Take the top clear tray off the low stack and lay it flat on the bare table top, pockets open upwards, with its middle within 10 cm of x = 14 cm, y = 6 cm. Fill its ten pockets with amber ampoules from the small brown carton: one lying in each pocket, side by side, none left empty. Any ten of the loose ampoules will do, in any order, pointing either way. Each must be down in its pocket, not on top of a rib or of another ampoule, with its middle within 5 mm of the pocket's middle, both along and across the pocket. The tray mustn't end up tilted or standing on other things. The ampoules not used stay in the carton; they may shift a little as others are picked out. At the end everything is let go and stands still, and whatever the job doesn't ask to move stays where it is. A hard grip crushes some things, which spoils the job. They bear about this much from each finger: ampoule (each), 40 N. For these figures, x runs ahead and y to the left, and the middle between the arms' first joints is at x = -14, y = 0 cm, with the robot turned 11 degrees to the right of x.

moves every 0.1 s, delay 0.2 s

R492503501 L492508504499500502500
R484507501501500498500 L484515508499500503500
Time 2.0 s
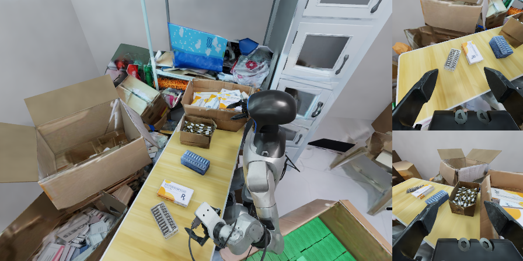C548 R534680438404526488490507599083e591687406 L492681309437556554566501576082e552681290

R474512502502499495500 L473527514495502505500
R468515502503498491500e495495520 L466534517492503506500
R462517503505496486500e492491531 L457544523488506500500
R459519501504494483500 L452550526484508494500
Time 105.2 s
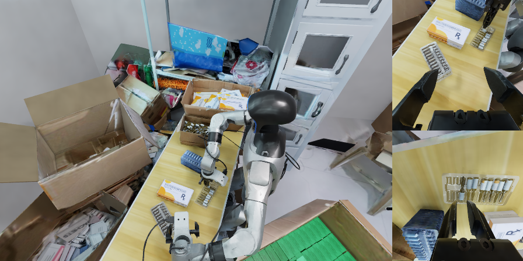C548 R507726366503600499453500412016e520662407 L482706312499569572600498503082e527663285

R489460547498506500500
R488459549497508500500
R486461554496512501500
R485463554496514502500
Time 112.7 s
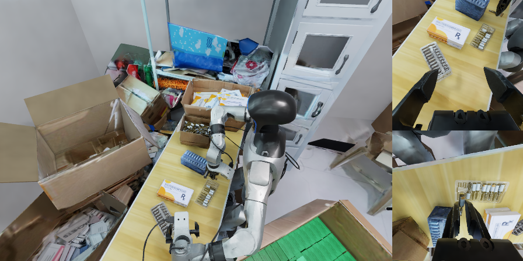C548 R515720367505600499453501412009e519657410 L482706312499569572600498503082e527663285

R498521496
R499515497
R499508497
R500503497
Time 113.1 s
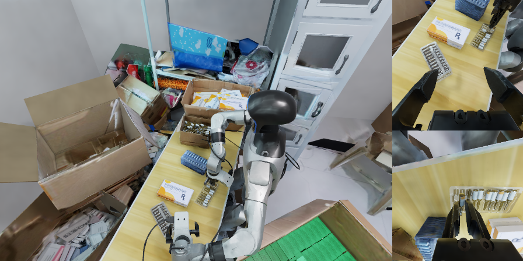C548 R515729365504600500451502413009e520663406 L482706312499569572600498503082e527663285

R501501496
R501500496
R501500496
R501500496
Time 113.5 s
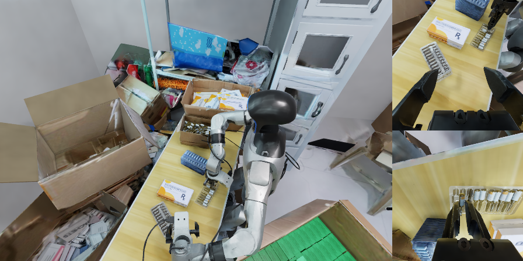C548 R514730366503600500451502413009e520664406 L482706312499569572600498503082e527663285

R501500497
R500499498
R500499498
R501499498
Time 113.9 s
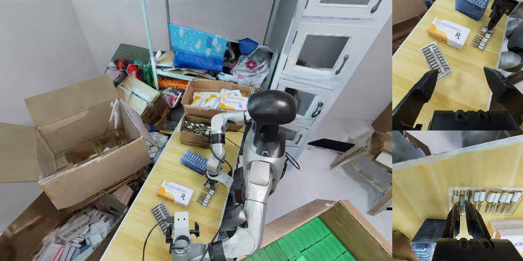C548 R514731365503600500451501413009e520664406 L482706312499569572600498503082e527663285

hold
hold
hold
hold
R500500500500499500506
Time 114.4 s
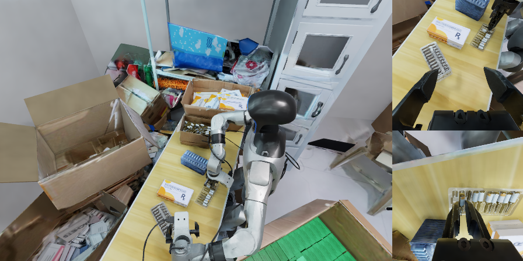C548 R514730365503600499452501412009e520664406 L482706312499569572600498503082e527663285

R500500500500499499506
hold
hold
hold
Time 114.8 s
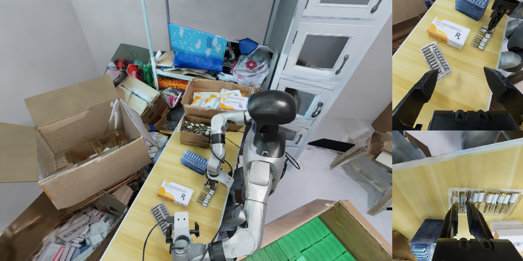C548 R514730365503600499452501412014e520664406 L482706312499569572600498503082e527663285

hold
R499495501
R499489501
R500479506
R500472512501499500500
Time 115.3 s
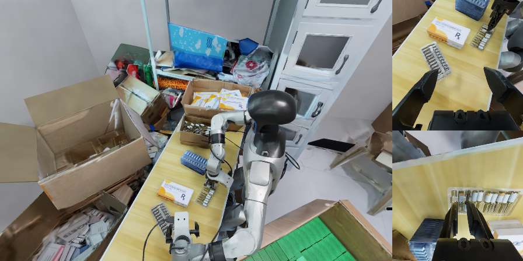C548 R514730364503600499453500412014e520663406 L482706312499569572600498503082e527663285

R501468527504495499500
R502467537506490498500
R502466550507486497500
R503465554507484496500
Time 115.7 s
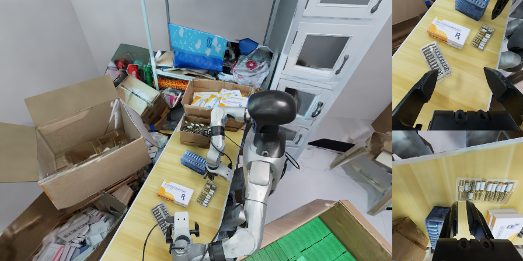C548 R513720371503600502455503411014e520656412 L482706312499569572600498503082e527663285

R503466558507485496500
R504468559507485496500
R503473562506486496500
R502477565506487496500
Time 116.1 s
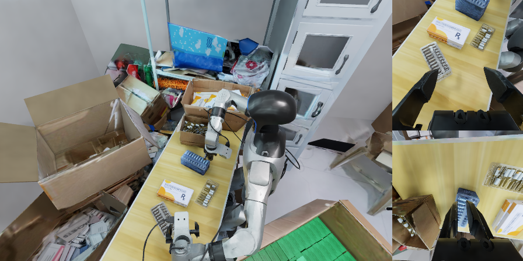C548 R512708392504599512469513406014e527643425 L482706312499569572600498503082e527663285

R500485569506490497500
R500491572506491498500
R499497570504493498500
R500501569504495497500
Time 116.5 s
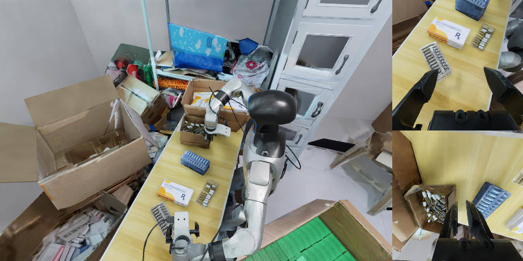C548 R512700415504598519482520404014e538636434 L482706312499569572600498503082e527663285

R500504561503497498500
R499505554
R500505542
R500504534
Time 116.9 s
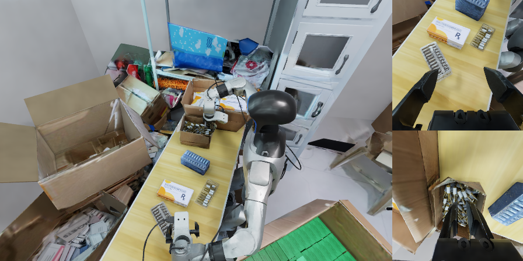C548 R512701436505597522489522403014e543637437 L482706312499569572600498503082e527663285

R500501519
R500500511
R501499505
R501499504
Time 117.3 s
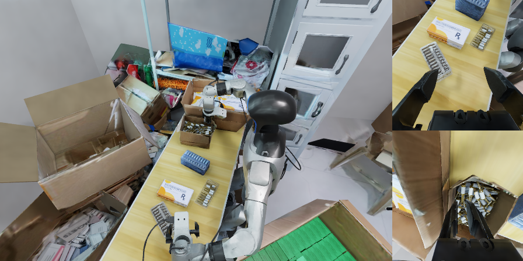C548 R512703445505597523490523403014e543640438 L482706312499569572600498503082e527663285

R501500503
R502500503
R501500503
R501500502
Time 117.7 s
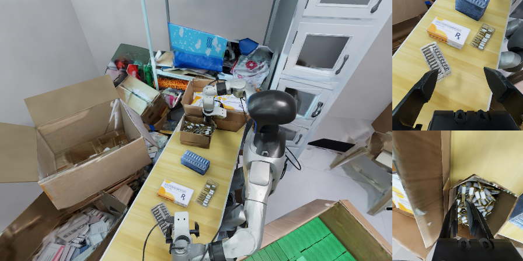C548 R511702446505597523489523403014e543640438 L482706312499569572600498503082e527663285

R501500502
hold
hold
R501506502
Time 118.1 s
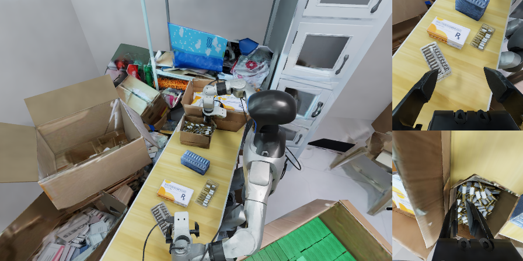C548 R511702446505597523489523403014e543640438 L482706312499569572600498503082e527663285

R501513502
R499516502
R496516500
R495514499500500502500
R496513500
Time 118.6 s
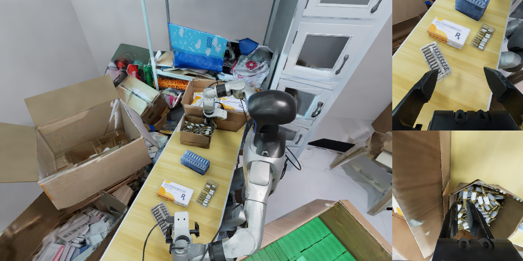C548 R513707447506597523488524404014e543642438 L482706312499569572600498503082e527663285

R496511499
R497510499
R497509499
R497508499
